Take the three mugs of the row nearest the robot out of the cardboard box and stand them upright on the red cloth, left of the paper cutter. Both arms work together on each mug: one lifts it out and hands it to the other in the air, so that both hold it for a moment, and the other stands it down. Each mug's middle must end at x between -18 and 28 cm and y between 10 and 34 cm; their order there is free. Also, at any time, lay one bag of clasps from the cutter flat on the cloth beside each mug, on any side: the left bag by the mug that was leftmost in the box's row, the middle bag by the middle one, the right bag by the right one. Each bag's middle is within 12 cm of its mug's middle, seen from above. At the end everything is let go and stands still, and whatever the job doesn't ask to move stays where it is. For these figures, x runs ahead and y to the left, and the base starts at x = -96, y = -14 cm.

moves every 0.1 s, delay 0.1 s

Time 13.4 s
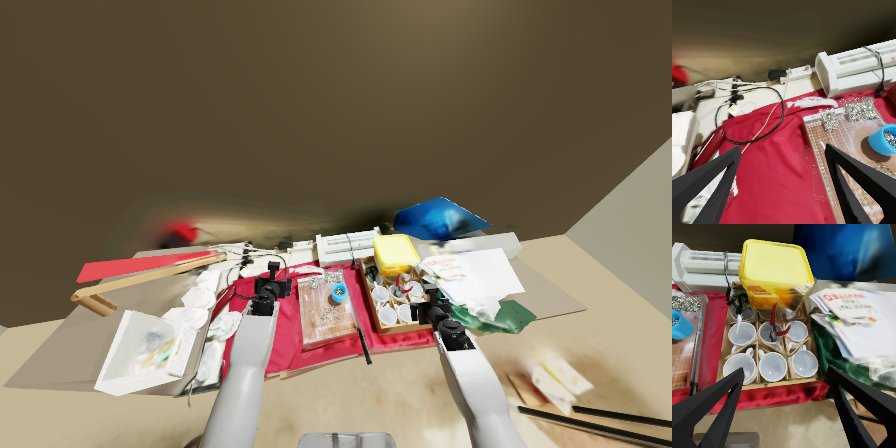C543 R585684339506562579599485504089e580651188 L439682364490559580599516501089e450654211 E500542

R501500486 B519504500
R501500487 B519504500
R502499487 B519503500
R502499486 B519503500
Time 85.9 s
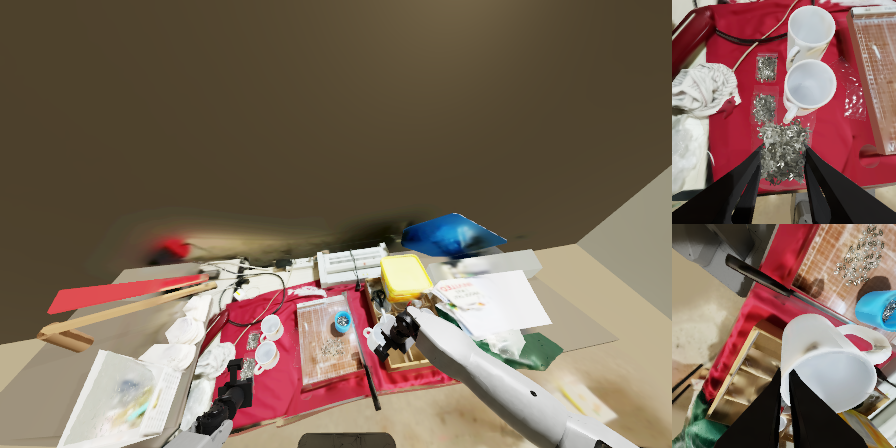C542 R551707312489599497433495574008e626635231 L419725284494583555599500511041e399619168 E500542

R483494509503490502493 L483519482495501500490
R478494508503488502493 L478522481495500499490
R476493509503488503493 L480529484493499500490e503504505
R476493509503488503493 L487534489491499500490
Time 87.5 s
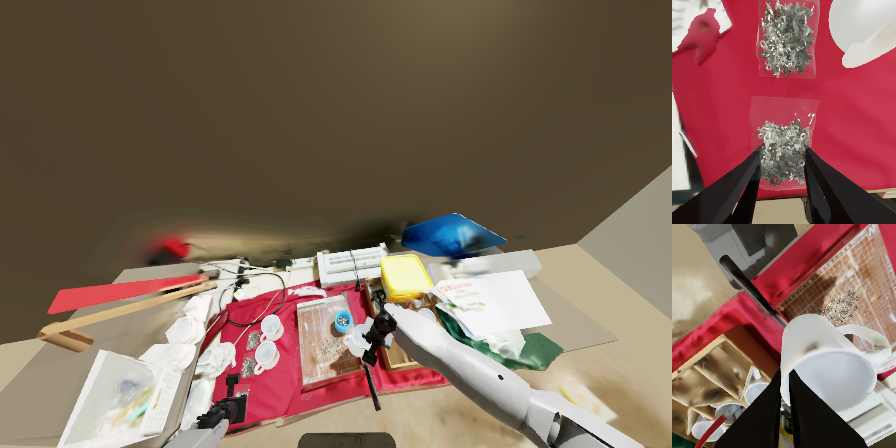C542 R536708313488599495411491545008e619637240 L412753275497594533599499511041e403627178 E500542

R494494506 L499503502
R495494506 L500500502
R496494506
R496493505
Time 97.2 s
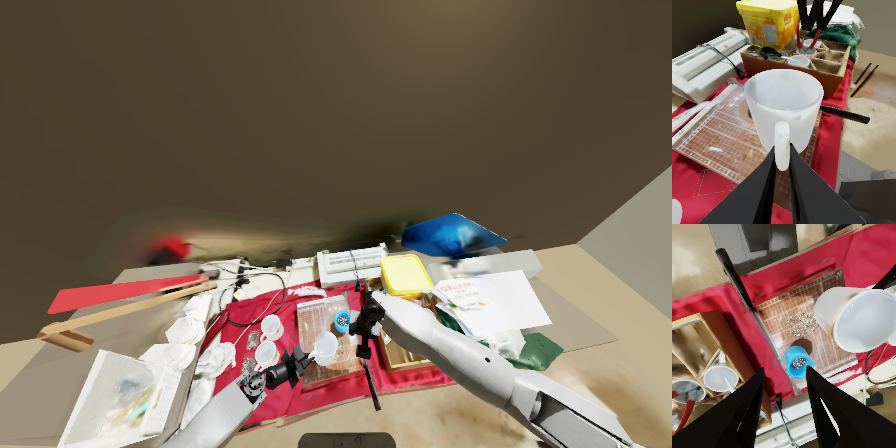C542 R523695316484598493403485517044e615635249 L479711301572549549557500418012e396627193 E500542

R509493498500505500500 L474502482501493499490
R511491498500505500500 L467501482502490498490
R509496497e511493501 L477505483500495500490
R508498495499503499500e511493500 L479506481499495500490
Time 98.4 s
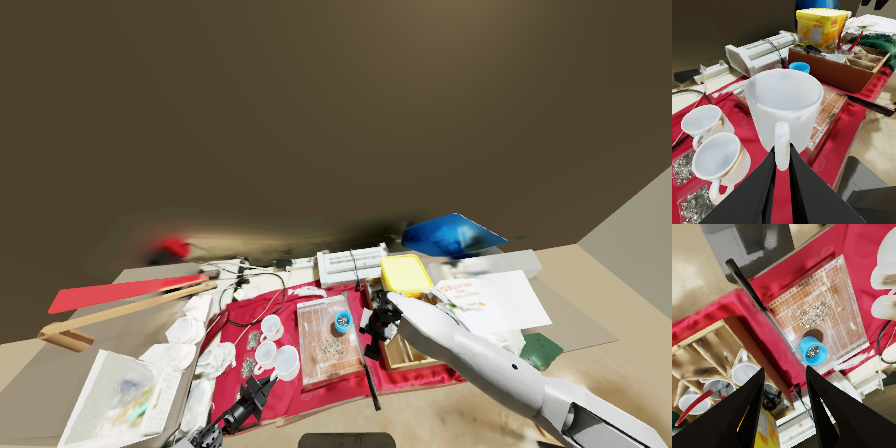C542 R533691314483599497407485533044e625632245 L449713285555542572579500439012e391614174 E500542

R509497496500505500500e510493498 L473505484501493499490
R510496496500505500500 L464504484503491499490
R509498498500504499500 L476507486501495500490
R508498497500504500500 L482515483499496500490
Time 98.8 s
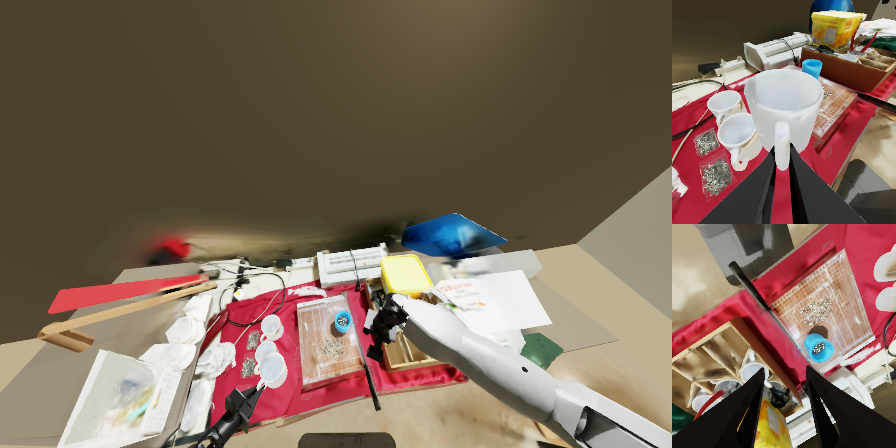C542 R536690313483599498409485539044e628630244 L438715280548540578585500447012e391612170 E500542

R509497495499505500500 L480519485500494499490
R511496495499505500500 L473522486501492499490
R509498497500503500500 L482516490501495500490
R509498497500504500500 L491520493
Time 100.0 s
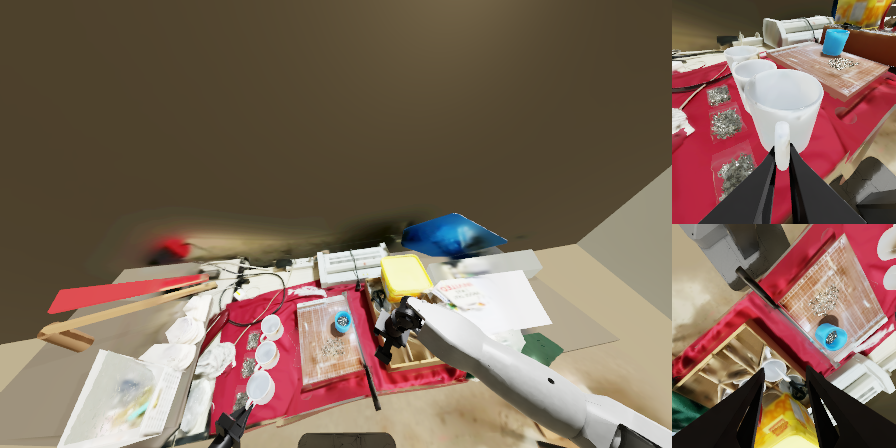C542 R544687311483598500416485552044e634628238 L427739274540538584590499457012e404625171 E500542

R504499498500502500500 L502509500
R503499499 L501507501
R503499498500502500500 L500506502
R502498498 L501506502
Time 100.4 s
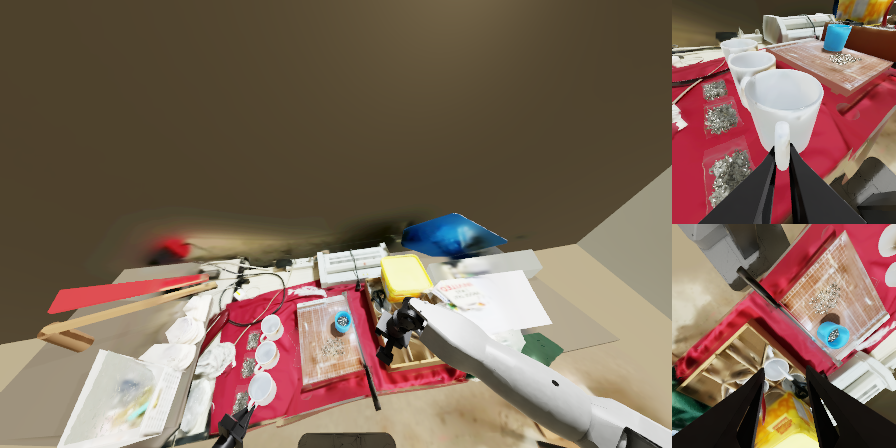C542 R545687310483598501417485554044e635628237 L427742273540538584591499458012e408628172 E500542

R503498498 L502507501e512507501
R502499499 L502504501e512506499
L502502500
L503502498
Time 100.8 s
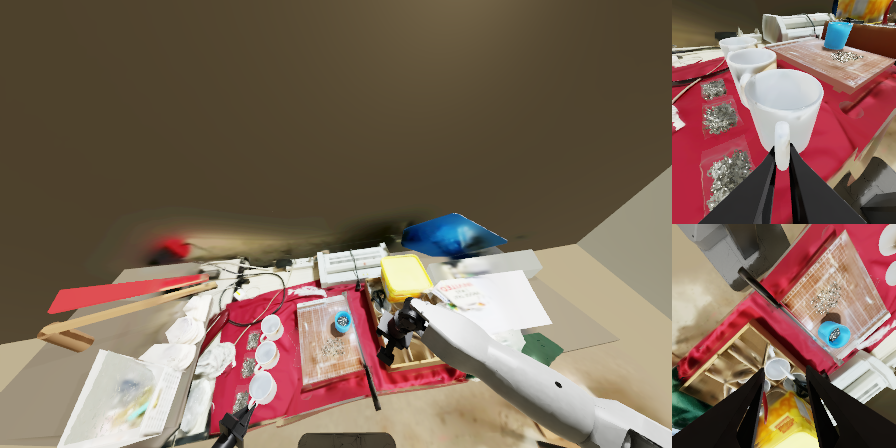C542 R545687310483598501417485554044e635627237 L428744274540537584590499457012e411630172 E500542

hold
L499501498
hold
hold
hold
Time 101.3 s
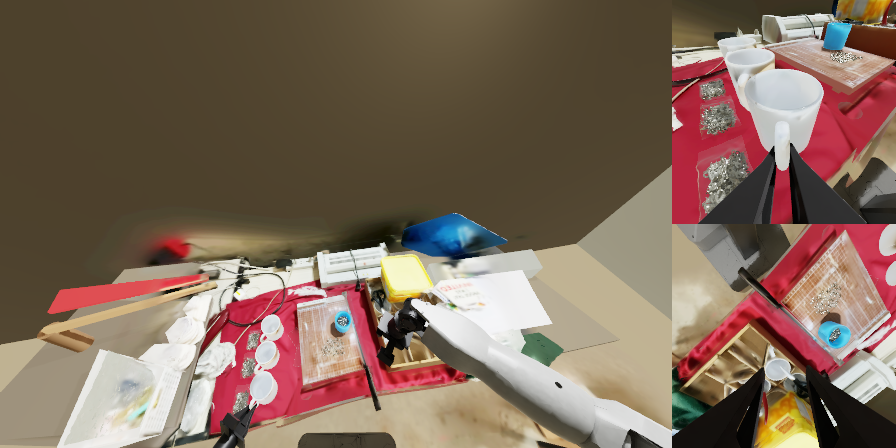C542 R546687310483598501418485555044e636627237 L428744274540537584590499457012e411630172 E500542

hold
L500500500499500500540
L500500499499499500540
L500500499499499500537
L500500499500500500517
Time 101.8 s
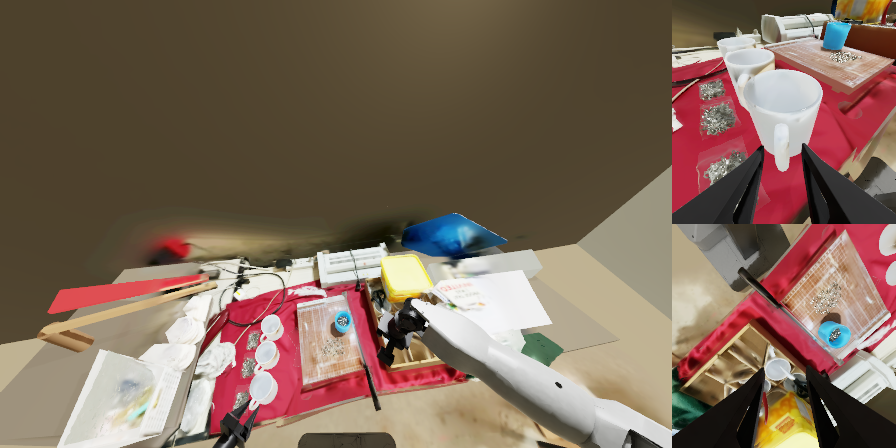C542 R546687310483598501418485555044e636627237 L428744274541537584590499457052e411630172 E500542

L500499500500500500505
hold
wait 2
L497493492
L494488486
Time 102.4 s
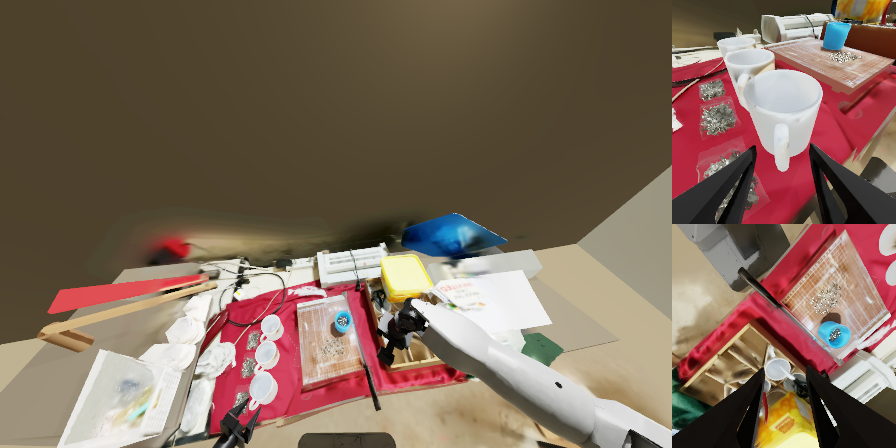C542 R546687310483598501418485555044e636627237 L429743275541536584590499456056e410629171 E500542

L490478479498500501500
L487474474495499503500
L490463476491500504500e470455468
L492455479488501505500e464446471
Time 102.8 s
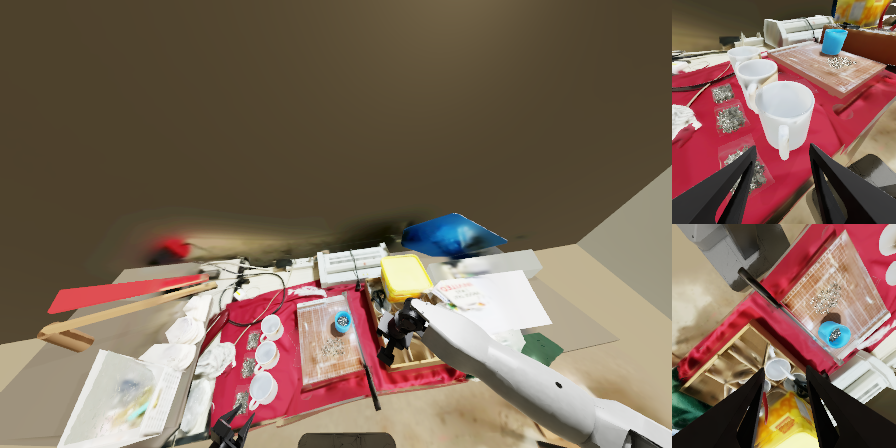C542 R546687310483598501418485555044e636627237 L424733268539542582591500458056e403619164 E500542

L494446482486501506500e456437477
L495440480485501507500e449426484
L497456483488501505500e461443491
L500471487492502503500e474461496
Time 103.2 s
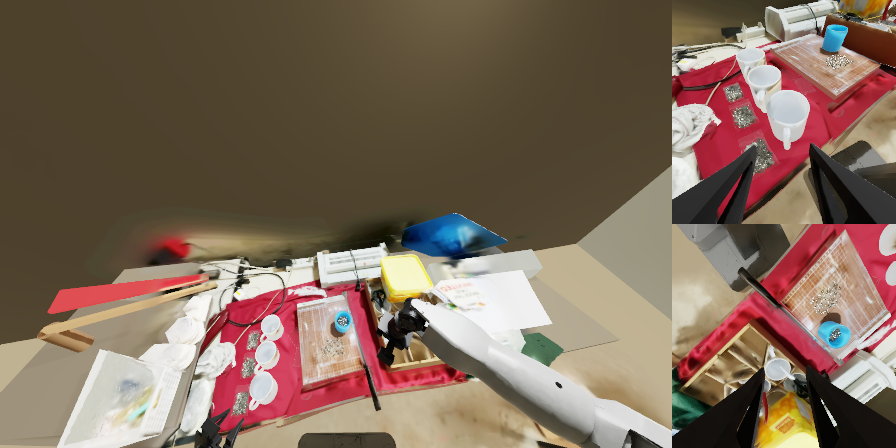C542 R546687310483598501418485555044e636627237 L422717264535555575590500457056e392603157 E500542

L503485491496502501500e487480498
L500497495
L501500497
hold
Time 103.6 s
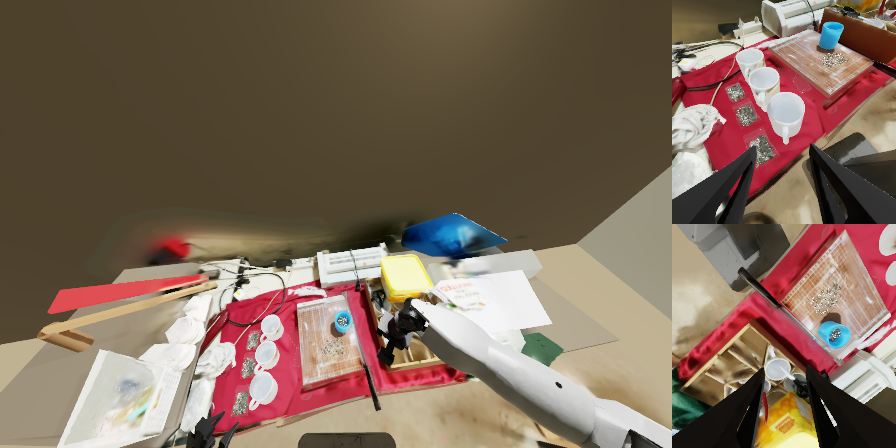C542 R546687310483598501418485555044e636627237 L422714263536557574590500456056e388597157 E500542

hold
hold
hold
hold
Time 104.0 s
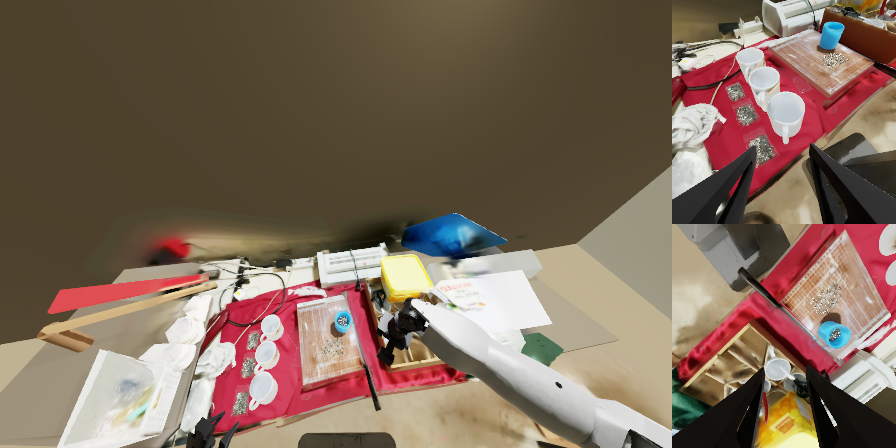C542 R546687310483598501418485555044e636627237 L422715263536557574590500457056e388597157 E500542

hold
hold
hold
hold
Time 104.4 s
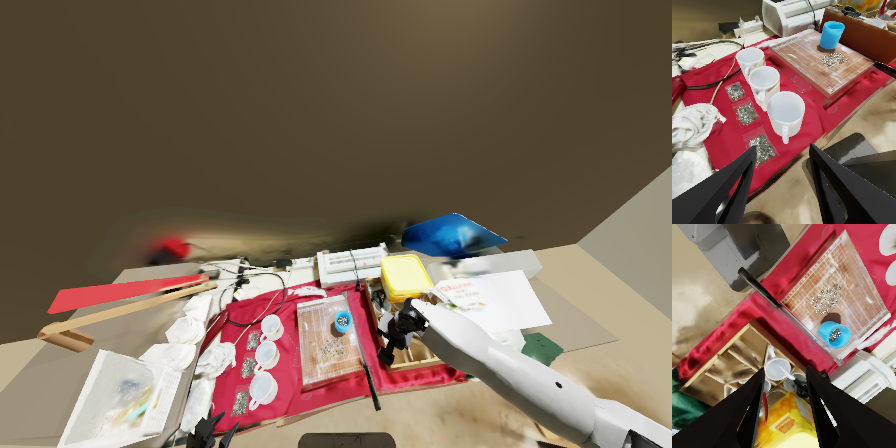C542 R546687310483598501418485555044e636627237 L422715263535557574590500457056e388597157 E500542

hold
hold
hold
hold
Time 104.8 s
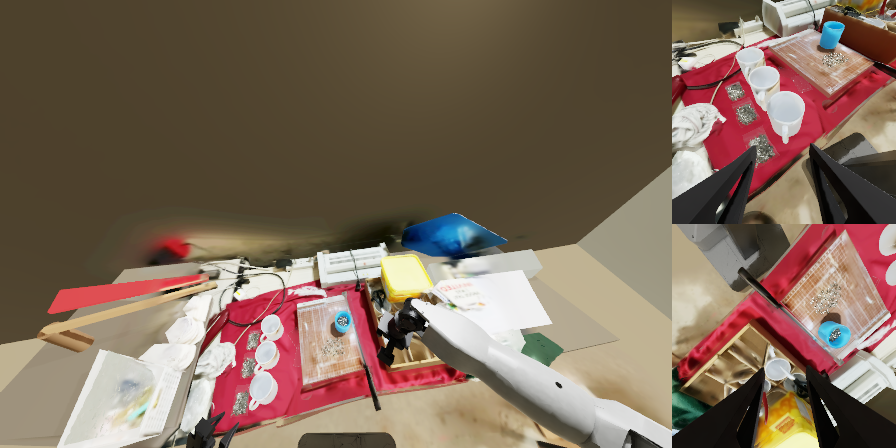C542 R546687310483598501418485555044e636627237 L422715263535557574590500457056e388597157 E500542

done
